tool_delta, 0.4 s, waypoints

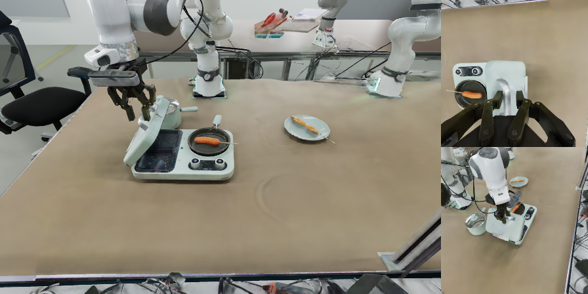R -262 405 642, 2 100 0, -100 2 4, 32. Camera 619, 0 64 77, 100 0 0

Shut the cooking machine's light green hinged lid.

R485455520498500498501
